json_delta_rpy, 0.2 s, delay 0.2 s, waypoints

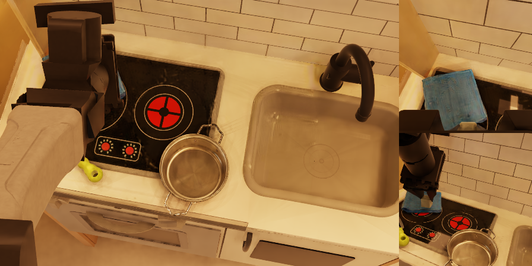R 399 63 56, 63 18 -75, 26 -97 -2, 20. Camera 97 -145 780, 35 6 -94, 18 -98 0

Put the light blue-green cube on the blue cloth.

{"arm": {"position": {"x": 31.0, "y": 24.5, "z": -12.8}, "rotation": {"roll": 0.0, "pitch": -2.3, "yaw": -6.4}, "grip": 0.00}}
